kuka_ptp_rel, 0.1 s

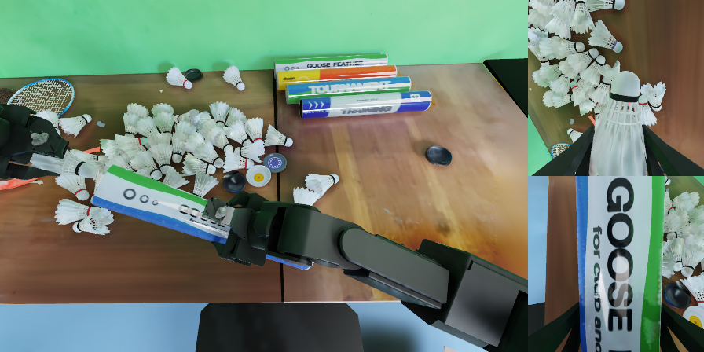R joints -19 17 64 -115 -19 8 52, 365 114 149, 27 76 -59, 96 -23 14, 63. L joints 33 -77 -32 107 39 -71 -50, 445 393 245, 28 -6 -96, -95 15 -29, 46. Torso joints 60. Base. Camera 221 24 562, 52 4 -85, 2 -100 -3

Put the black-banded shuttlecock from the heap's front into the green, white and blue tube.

R: GRIP(47.7)
L: PTP_REL {A1 3.27, A2 -0.79, A3 -1.55, A4 2.99, A5 6.44, A6 -1.17, A7 -5.36}
L: GRIP(46.1)
